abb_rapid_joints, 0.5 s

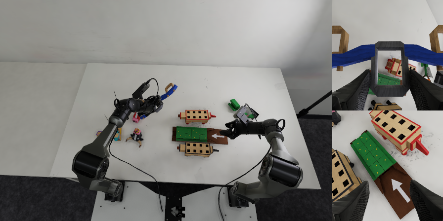R joints -22 91 -50 50 65 -95, 299 -247 127, 25 64 -73, 77 -59 -25, 59. L joints -16 91 -71 -31 42 -31, 379 107 201, 45 -47 -76, 36 -69 64, 54. Camera -81 34 996, 48 3 -88, 4 -100 -1
T_ROB_R: MoveAbsJ [-21.8,90.5,-49.8,50.3,64.8,-95.1], vmax, fine, tool0;
T_ROB_R: g_MoveTo 59.0;
T_ROB_L: MoveAbsJ [-16.2,90.5,-71.4,-31.0,42.3,-30.6], vmax, fine, tool0;
T_ROB_L: g_MoveTo 53.7;

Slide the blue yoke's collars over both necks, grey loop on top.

T_ROB_R: g_MoveTo 59.5;
T_ROB_L: MoveAbsJ [-14.6,89.2,-67.4,-44.7,49.2,-40.6], vmax, fine, tool0;
T_ROB_L: g_MoveTo 12.3;
